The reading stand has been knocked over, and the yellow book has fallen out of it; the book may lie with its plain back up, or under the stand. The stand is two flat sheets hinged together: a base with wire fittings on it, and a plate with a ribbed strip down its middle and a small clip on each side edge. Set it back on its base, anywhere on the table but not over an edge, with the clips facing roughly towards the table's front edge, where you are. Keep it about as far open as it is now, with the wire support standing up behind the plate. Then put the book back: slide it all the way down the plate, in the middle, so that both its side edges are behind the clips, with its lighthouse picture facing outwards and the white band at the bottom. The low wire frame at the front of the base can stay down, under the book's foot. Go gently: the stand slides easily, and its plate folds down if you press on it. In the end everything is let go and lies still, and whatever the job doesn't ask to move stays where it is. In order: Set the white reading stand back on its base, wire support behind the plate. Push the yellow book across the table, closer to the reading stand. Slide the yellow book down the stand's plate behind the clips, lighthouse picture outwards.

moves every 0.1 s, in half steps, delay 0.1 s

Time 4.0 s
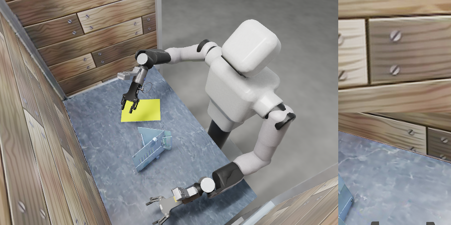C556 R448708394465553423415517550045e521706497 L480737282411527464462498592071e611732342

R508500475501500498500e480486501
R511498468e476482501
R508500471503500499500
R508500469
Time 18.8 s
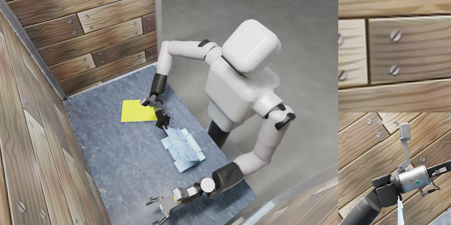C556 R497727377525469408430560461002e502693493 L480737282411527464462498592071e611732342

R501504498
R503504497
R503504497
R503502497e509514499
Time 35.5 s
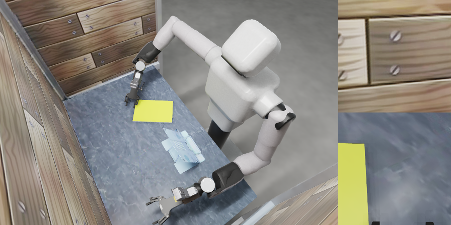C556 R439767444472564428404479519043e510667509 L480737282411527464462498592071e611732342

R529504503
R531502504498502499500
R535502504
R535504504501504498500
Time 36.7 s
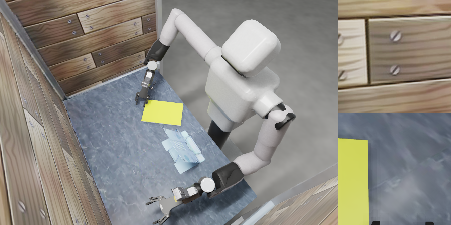C556 R455767446468564430405480524043e514657512 L480737282411527464462498592071e611732342

R529502503
R531502504500502500500
R533502505
R532504502499502497500
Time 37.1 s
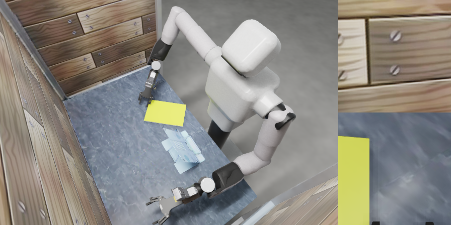C556 R461767446467564431406479526043e515654512 L480737282411527464462498592071e611732342

R527502502
R525502502500502500500
R521502502
R519502501501502498500
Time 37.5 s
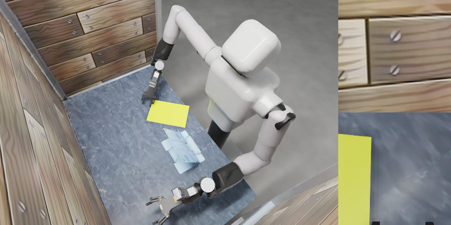C556 R465767447466564431406479527043e515653512 L480737282411527464462498592071e611732342

R518502503
R518502503498502499500
R516502502e491492494
R516502502e491492494
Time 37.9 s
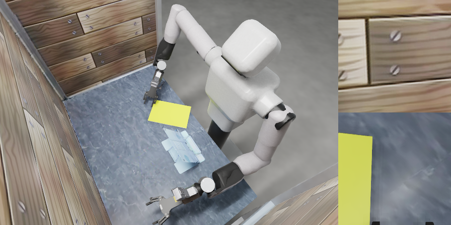C556 R468767447465564431406479528043e515652512 L480737282411527464462498592071e611732342

R516502502
R513502501
R511502500501502498500
R513502501
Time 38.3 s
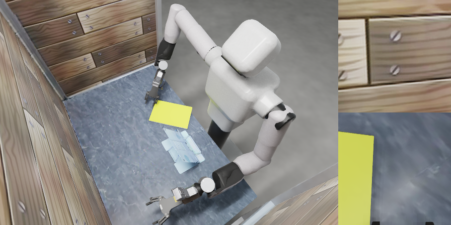C556 R470767447465564431406480528043e514650511 L480737282411527464462498592071e611732342

R513502501
R511502500
R513502501
R513502501
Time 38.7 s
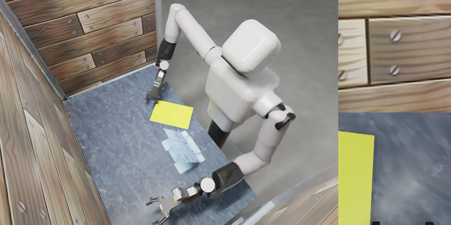C556 R472767447465564432406480529043e515650511 L480737282411527464462498592071e611732342

R512502503500502500500
R512502503
R513502501
R511502500
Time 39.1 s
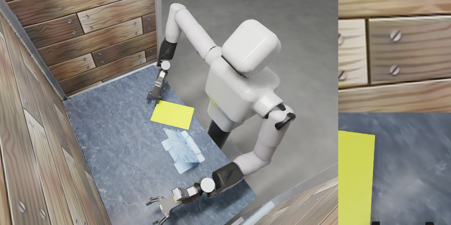C556 R473767448464564432407479530043e515649511 L480737282411527464462498592071e611732342

R508502501
R504502502
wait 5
R495500491
R488498482
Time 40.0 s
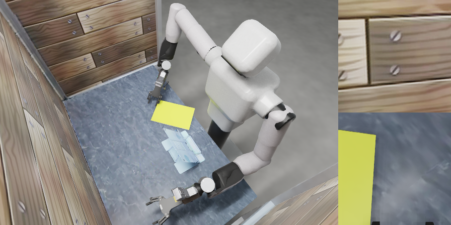C556 R474767448464564432407480530043e515649511 L480737282411527464462498592071e611732342

R481498473
R481496473
R483496472
R485496468
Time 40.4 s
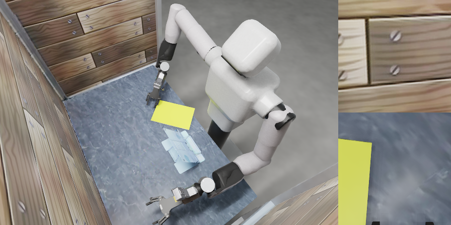C556 R472767444465565432407480530043e514650511 L480737282411527464462498592071e611732342

R486496464
R486496464
R486496464
R485496464
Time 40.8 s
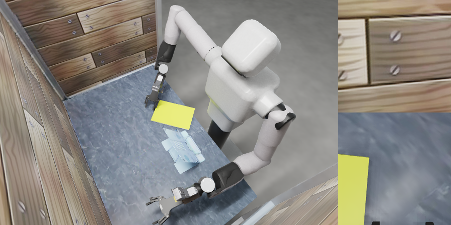C556 R470767439465565432407480530043e514652511 L480737282411527464462498592071e611732342

R488496471
R492498471
R494498467
R493500463
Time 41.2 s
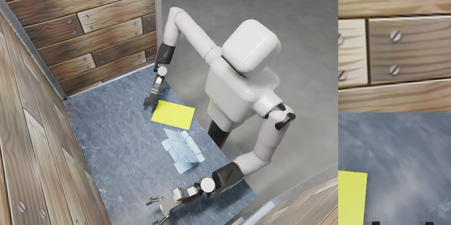C556 R468767434465565432407480529043e514654511 L480737282411527464462498592071e611732342

R495500465
R508500475
R522500483
R526500489
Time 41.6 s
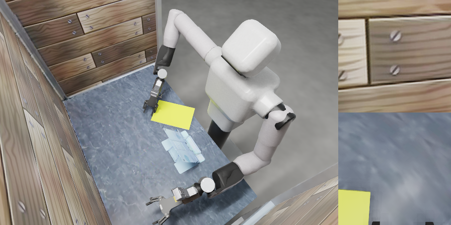C556 R469767429464564432407479530043e513657511 L480737282411527464462498592071e611732342

R529502492
R528500494
R523502496
R519502497
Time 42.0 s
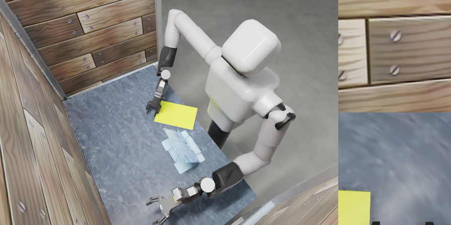C556 R474767427464564432407480530043e513656511 L480737282411527464462498592071e611732342

R520500497
R510486502
R495470507
R492462514493508512500
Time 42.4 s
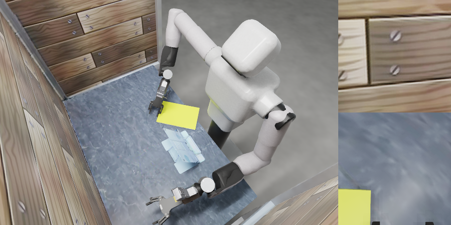C556 R477766428465565432406481529043e513655511 L480737282411527464462498592071e611732342

R502458516483516526500
R526478517484514517500
R530490510488510508500
R526488504488510508500
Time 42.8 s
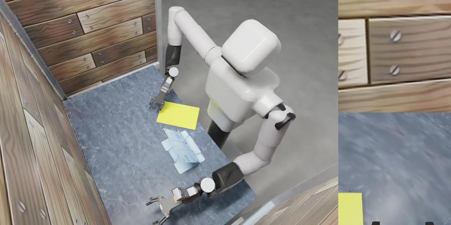C556 R478760431452553430412472539043e514653511 L480737282411527464462498592071e611732342

R521490502489508506500
R523494501490506504500
R524496503489506506500
R528498505489506506500
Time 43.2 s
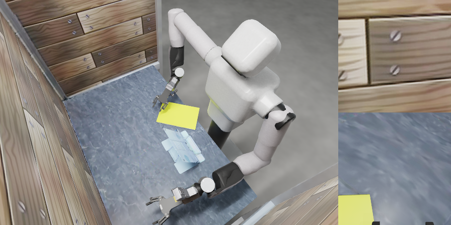C556 R483758432446545429416471546043e513655511 L480737282411527464462498592071e611732342

R528498505490506504500
R520498504492506503500
R519500506491504505500
R522498505491504507500
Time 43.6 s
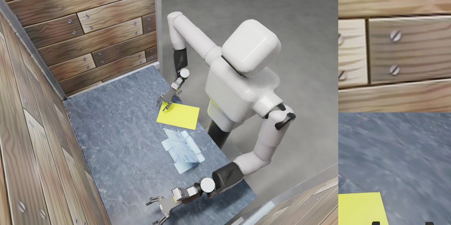C556 R488757433442539429419471550043e513660511 L480737282411527464462498592071e611732342

R527500509493506506500
R527498507493506506500
R527500509491504507500
R519500506493504506500
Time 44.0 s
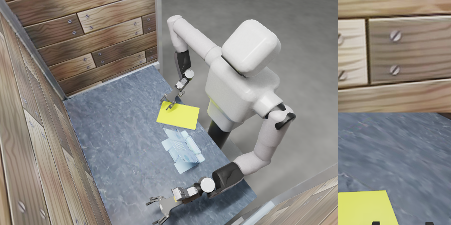C556 R494757435438532429422469554043e513665511 L480737282411527464462498592071e611732342

R518500509497504507500
R521496511496502509500
R524500514498502510500
R523500513498504510500
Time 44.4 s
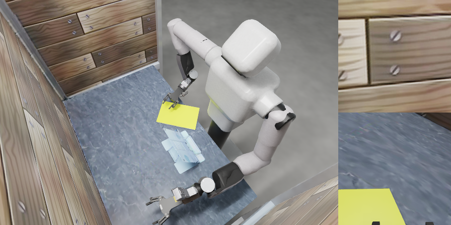C556 R498756437435526429425466556043e514670511 L480737282411527464462498592071e611732342

R523498513497504512500
R521498511498504510500
R526498521502504512500e560510529
R532500528504504512500
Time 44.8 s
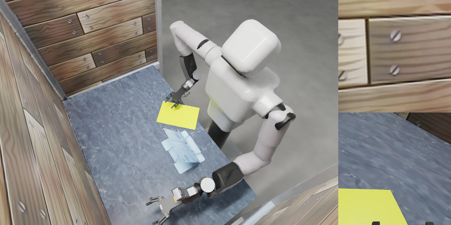C556 R502755438432520429428461558043e518674513 L480737282411527464462498592071e611732342

R530500532506504513500
R528502531506504513500
R524498525506504513500
R512500518503504508500
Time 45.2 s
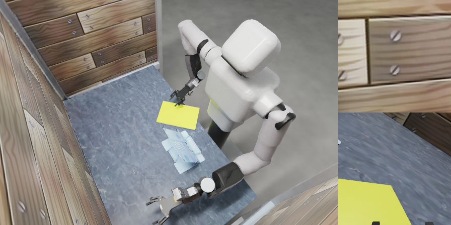C556 R508755442431515430432453557043e530675517 L480737282411527464462498592071e611732342

R511498515503502510500
R514496514505500515500e550500510
R518498520509502515500
R519498523509502515500
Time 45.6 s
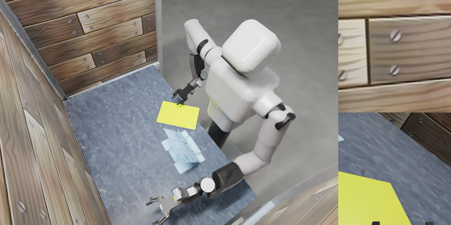C556 R512755445430512430436446554043e538676519 L480737282411527464462498592071e611732342

R515496517506502513500e553498507
R515500517506502511500
R517500516510500513500
R519500516511498515500e553496502
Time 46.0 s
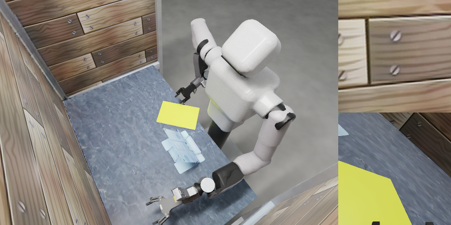C556 R517755448429510430441437551043e547675520 L480737282411527464462498592071e611732342

R519500516509500515500e560494501
R510502517507502509500
R512502513509500510500
R515502510510498513500e546496497
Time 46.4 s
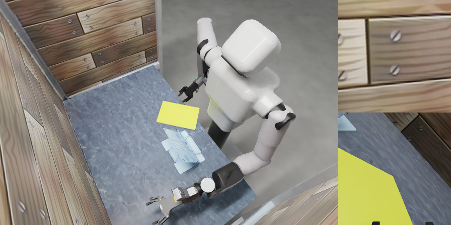C556 R521755450430510429445430545043e556674520 L480737282411527464462498592071e611732342

R521504511512498513500e559494494
R519504516514500514500
R511504511510500508500
R510504508508500507500
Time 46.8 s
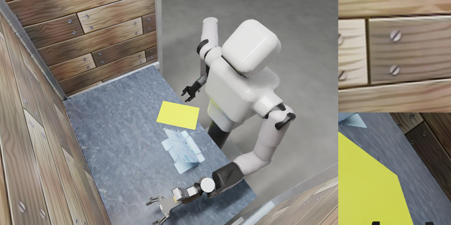C556 R526756452431510428450422537043e563673519 L480737282411527464462498592071e611732342

R517506507511498511500e547498491
R521508506513498512500e555498488
R519510512513500512500
R511506509509500510500
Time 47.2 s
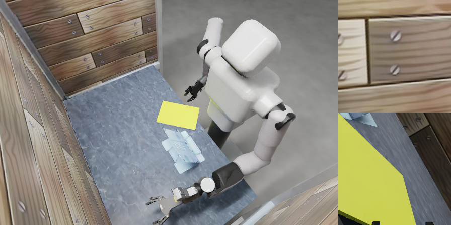C556 R531758452432511427454416530043e570673518 L480737282411527464462498592071e611732342

R511506505510500508500
R517508500511498511500e538502487
R524512499511498511500e545502484
R517514505513500510500
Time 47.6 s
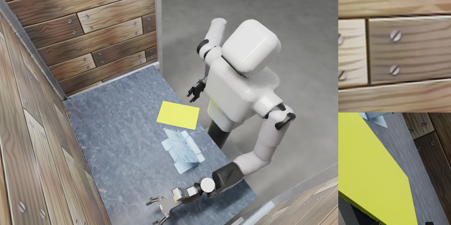C556 R536760453433513427459412522043e574673516 L480737282411527464462498592071e611732342

R510508502510500508500
R511508500510500508500
R517510496511500511500
R520514493513500512500e538508481
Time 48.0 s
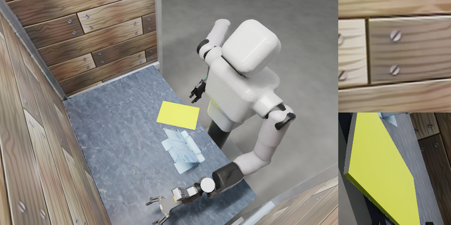C556 R539762453433515427464408514043e579674514 L480737282411527464462498592071e611732342

R520514493513500512500e539508479
R509510499510502508500
R508508497510502508500
R509508493509500510500
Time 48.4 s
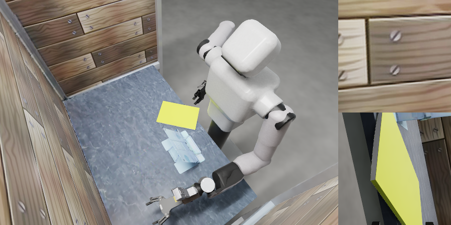C556 R544765451433517428470405506043e585675511 L480737282411527464462498592071e611732342

R512508492509500510500
R512508492507502509500
R509508493506502507500
R507506492506502507500
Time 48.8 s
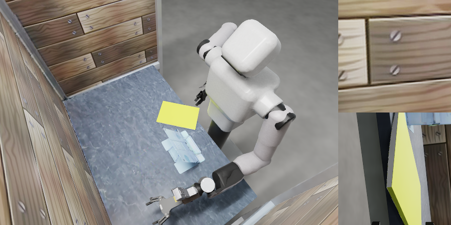C556 R547767450432517429475403500043e588676509 L480737282411527464462498592071e611732342

R507504494506500507500
R507504494504500506500
R504504495504502506500e519504486
R504502495504502506500e519504486
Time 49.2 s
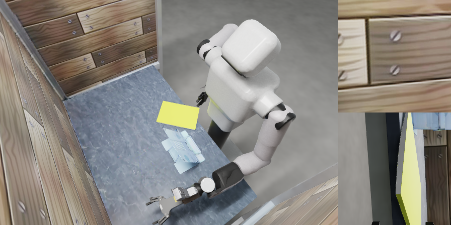C556 R549768448431518430479402496043e590677508 L480737282411527464462498592071e611732342

R501502498504502506500
R501502498504502506500
R500502496504502506500
R502502496
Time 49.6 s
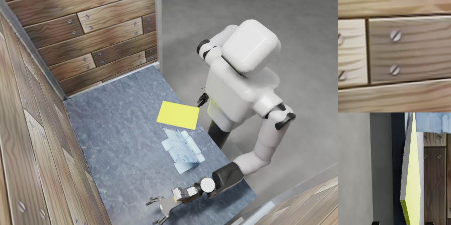C556 R551768448430518431482402493043e592678506 L480737282411527464462498592071e611732342

R502502496503500503500
R502502494503500503500
R502502494502502505500
R504502495502502505500
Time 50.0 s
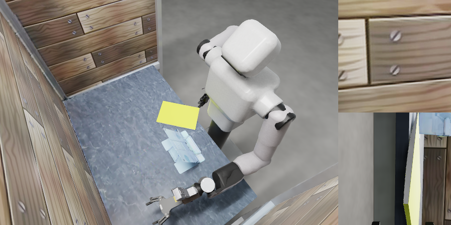C556 R552769447429518432484402491043e594678505 L480737282411527464462498592071e611732342

R504502495504502506500
R502500494504500506500
R502500496
hold
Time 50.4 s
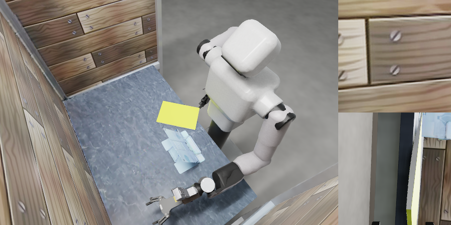C556 R553769446429518432487402488043e595679504 L480737282411527464462498592071e611732342

hold
R496498498
R496498498
hold
hold
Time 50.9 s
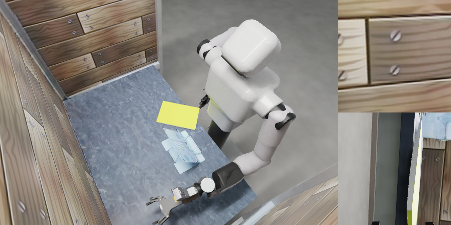C556 R553769446429518432487402488043e595679503 L480737282411527464462498592071e611732342

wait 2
R491500494497500503500
R484498487493500506500
R481498484493500508500
R484500485493500508500
R488500487493498506500
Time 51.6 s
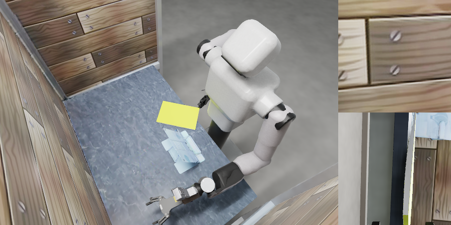C556 R550769444428512432492401492043e595682502 L480737282411527464462498592071e611732342

R490500487496498505500
R489500489496500505500
R491500490494500504500
R494500493
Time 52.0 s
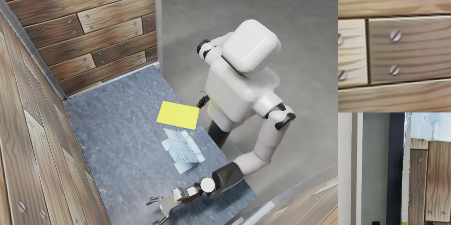C556 R548769442428506431496400495043e594686501 L480737282411527464462498592071e611732342

R496500494
R496500494497500501500
R493500491
R493500491
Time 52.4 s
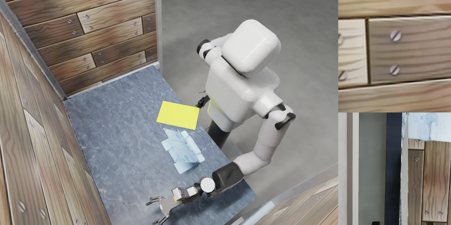C556 R546769441428504431497400497043e594687501 L480737282411527464462498592071e611732342

R495500491497500501500
R495500491
R497502492
R497500492497500501500
